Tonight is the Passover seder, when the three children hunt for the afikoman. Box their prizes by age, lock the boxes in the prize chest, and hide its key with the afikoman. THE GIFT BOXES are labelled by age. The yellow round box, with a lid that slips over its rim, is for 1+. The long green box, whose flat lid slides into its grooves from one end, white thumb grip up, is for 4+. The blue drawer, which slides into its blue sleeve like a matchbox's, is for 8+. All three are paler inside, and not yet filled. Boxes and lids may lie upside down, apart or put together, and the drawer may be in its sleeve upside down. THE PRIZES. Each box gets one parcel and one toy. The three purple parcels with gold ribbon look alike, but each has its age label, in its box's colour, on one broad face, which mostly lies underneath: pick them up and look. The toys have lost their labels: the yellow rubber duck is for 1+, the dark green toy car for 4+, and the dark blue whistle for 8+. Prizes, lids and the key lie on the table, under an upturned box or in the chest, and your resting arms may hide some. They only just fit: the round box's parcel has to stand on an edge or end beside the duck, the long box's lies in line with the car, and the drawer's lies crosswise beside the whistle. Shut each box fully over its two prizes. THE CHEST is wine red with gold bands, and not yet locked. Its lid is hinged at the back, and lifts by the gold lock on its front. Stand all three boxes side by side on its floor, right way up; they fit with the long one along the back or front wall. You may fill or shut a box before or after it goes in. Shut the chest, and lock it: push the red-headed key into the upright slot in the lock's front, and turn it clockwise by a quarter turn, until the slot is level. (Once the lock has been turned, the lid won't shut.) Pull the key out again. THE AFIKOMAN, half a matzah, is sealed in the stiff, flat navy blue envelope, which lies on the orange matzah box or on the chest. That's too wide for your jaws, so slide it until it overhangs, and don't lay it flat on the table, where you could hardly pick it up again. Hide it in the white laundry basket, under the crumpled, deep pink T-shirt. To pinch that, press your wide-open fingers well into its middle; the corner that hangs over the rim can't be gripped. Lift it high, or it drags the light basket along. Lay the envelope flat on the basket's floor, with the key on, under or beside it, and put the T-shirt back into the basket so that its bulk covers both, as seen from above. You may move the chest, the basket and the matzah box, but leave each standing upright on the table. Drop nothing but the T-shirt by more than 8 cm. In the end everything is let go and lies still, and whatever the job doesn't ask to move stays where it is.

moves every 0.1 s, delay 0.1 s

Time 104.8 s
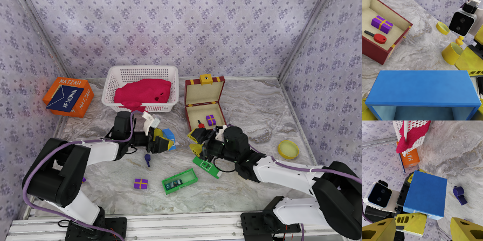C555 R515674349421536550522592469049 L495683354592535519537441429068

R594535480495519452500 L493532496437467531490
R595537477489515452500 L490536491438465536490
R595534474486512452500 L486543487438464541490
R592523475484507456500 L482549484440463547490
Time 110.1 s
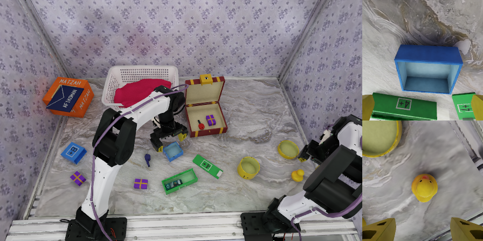C555 R626688331499600500578501438049 L495699356511596473582506556089

L501483508505501496500
L502485505505501497500
L503487503504501497500
L502491501503501498500
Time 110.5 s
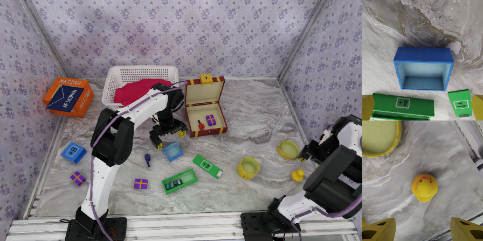C555 R626688331499600500578501438049 L495696358513596476583502556089

L502498500
L501502500
L501503500
L501503500
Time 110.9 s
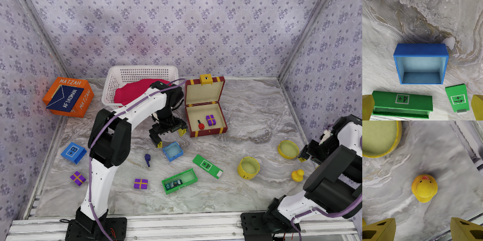C555 R626688331499600500578501438049 L495694359515596478583500556089

L501503500
L501503500
L501503500
L501503500
L500503500
L500503500
R504513503501500499500 L486503500506502503460
R507526507503500497500 L471503499513505505460
R505540504502500498500 L448498489518507508480
R501550499 L435487485524509509500
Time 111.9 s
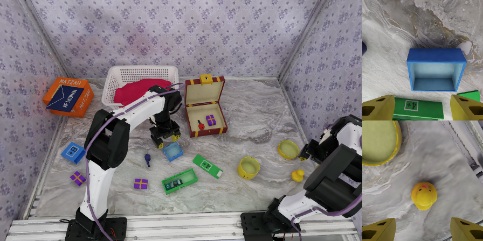C555 R627691332501600502578501438049 L490697355509597479585503553049

R496545495498500501500 L441484487521506507500
R494537493498500502500 L454488489517504505500
R496523495 L476497499511503503500
R497514496 L488503503506502502500
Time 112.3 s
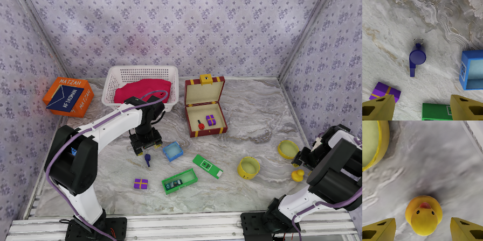C555 R627703331499600500578501438049 L472691346501600495588501548049

R496509496 L496503508504501501500
R495508494 L498502508503500500500
R494508493498500502500 L497502506
R493508492497500502500 L497502505
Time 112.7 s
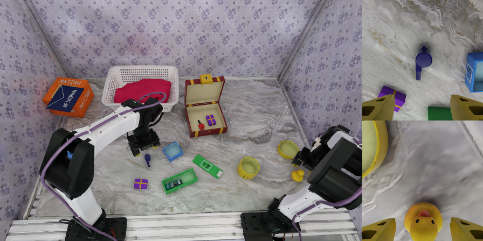C555 R627704332500600502578501438049 L471692346500600498588501547049

R494506493497500502500 L498502504
R496504496 L499502502
R498502498
R498501498
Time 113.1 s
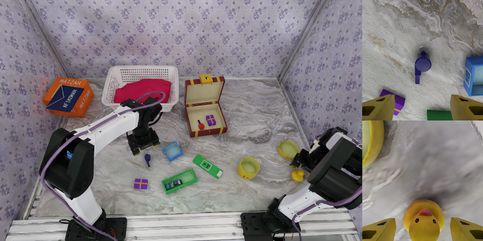C555 R626705331499600500578501438049 L471692347500600499588500547049

hold
hold
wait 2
R500499499500501500466
R500499499500501500466
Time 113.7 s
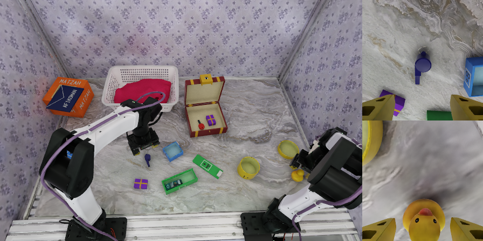C555 R626706330499600500578501438040 L470692348500600500588500547049

R500499499500501500483
R499499500500500500495
R499500500500500500495
R500500499500500500495
R500499499500500500505
hold
R495487496498500502500
R492474492496500504500
R480458494497495503500
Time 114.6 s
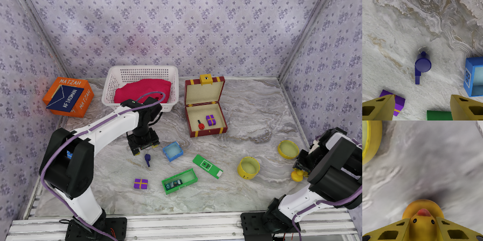C555 R626706330498600499578501437020 L470692348500600500588500547049

R474445501499490501500
R457444508501482499500
R443450511501476500500
R433463512500473500500
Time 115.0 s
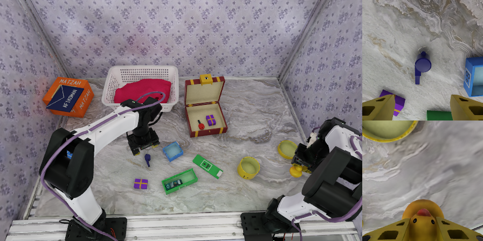C555 R616692331498600498586501448020 L470692348500600500588500547049

R430471514501472500500
R429483516502472500500
R430492518503472500500
R439498517504476500500
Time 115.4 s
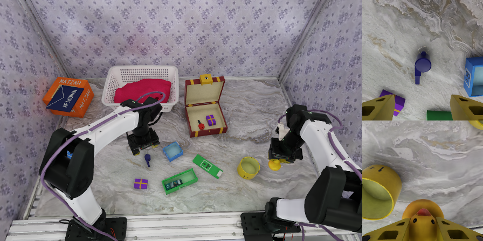C555 R592686335499600497598501483020 L470692348500600500588500547049

R448502517504479500500
R469509513503488500500
R485516510502494500500
R495512508
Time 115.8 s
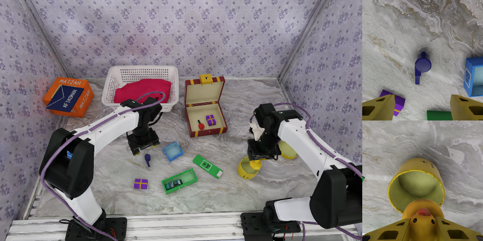C555 R576688336499600496600501507020 L470692348500600500588500547049

R498508507
R499502509503501501500
R499501509503501501500
R499501507
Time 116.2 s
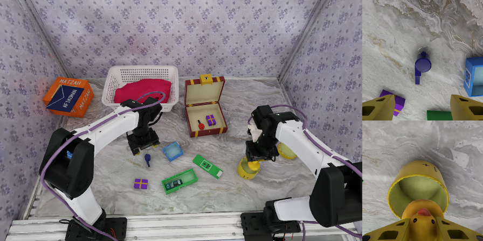C555 R575690336499600496600501507020 L470692348500600500588500547049

R498501506
R499501505
R499501504
R499500502
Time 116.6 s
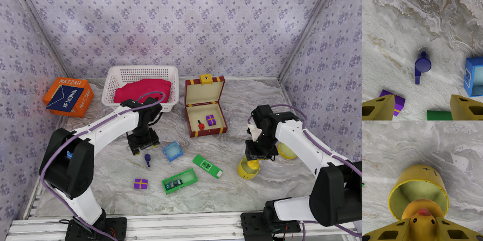C555 R575691338499600498600501507020 L470692348500600500588500547049

hold
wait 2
R500503502
R500507503502499500500
R500511502
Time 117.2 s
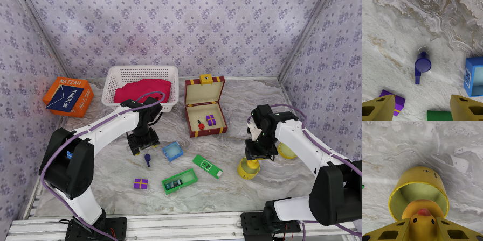C555 R575691338499600499600501507020 L470692348500600500588500547049

R501513501
R501512501
R501512502
R501513500499499500500
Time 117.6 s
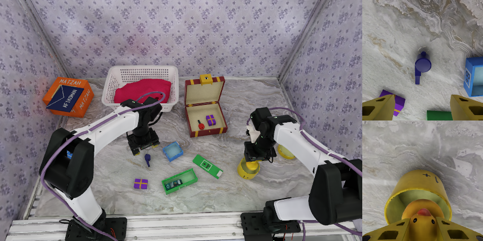C555 R575695338499600499600501507020 L470692348500600500588500547049

R501512499
R501508499
R501504499
R504502500
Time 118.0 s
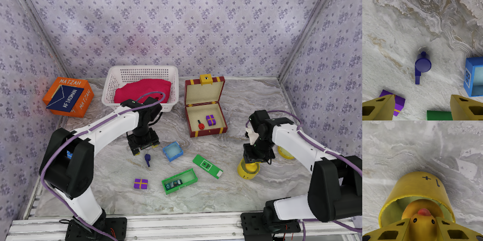C555 R575698338499600498600501507020 L470692348500600500588500547049

R506501500
R506501499
R504501499
R503501499
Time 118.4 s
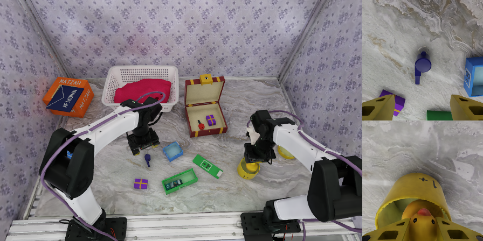C555 R576698338499600499600501505020 L470692348500600500588500547049

R502501499
R502501498
R502501498
R502501499
hold
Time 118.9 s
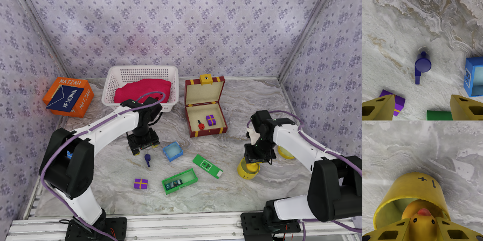C555 R576698338499600498600501506020 L470692348500600500588500547049

hold
hold
hold
R500500500500501499514
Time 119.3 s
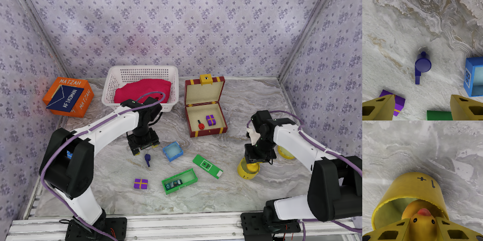C555 R577698338499600498600501508020 L470692348500600500588500547049

R500500500500501499511
R500500500500501500507
hold
hold
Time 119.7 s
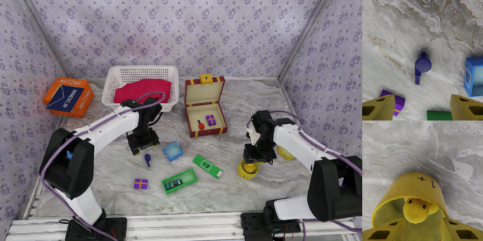C555 R577698338499600498600501508031 L470692348500600500588500547049

hold
R500490494498501500500
R501480489495501499500
R501463490495501499500
R500448494
R499447500501501500500
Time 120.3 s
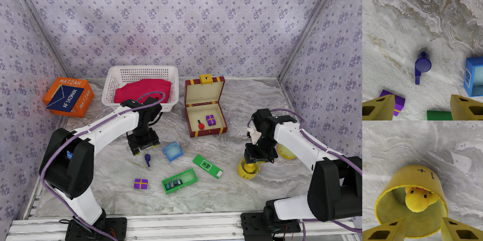C555 R577694337499600496600501508031 L470692348500600500588500547049

R499454499503501500500
R500471494
R500482492
R501488493
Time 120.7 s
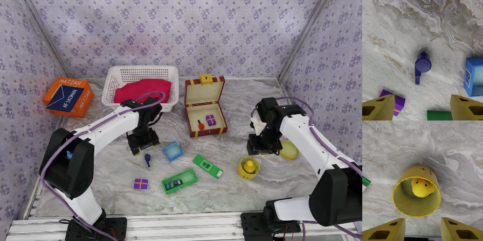C555 R576683339499600499600501508031 L470692348500600500588500547049

R500489495
R500489497
R500489497
R500490498
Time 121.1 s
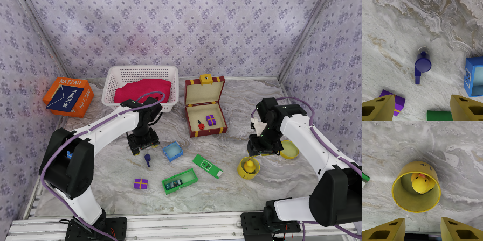C555 R576682338499600498600501507031 L470692348500600500588500547049

R500493498
R500497499
hold
hold
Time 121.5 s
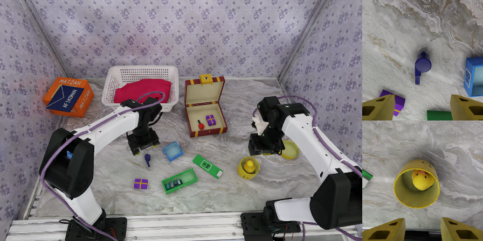C555 R577680338499600499600501506031 L470692348500600500588500547049

hold
hold
L502515504502502499500
L505529509504504498500
L505541509504505499500
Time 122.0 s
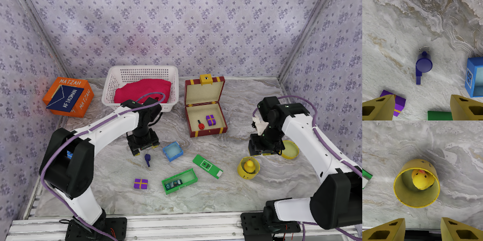C555 R577680338499600498600501506031 L470693347500600499588500547049

L507543511505505498500
L506535510505504498500
L505527508504503498500
L506515510505503498500
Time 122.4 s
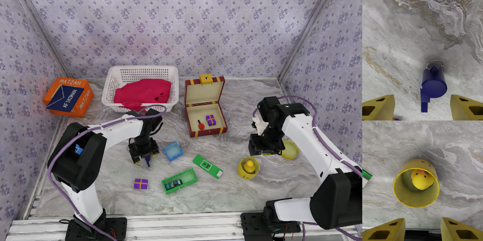C555 R577680338499600498600501506031 L469707345498600495589504545049

L506507510505503498500
L506502510505502498500
L505501509505502498500
L505501508504502498500
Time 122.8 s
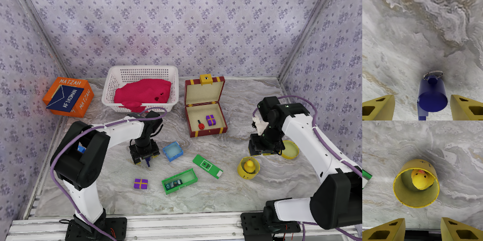C555 R577680338499600499600501506031 L469710345498600496590504544049

L505501507504502498500
L504500506503502499500
L502500504
L501500502
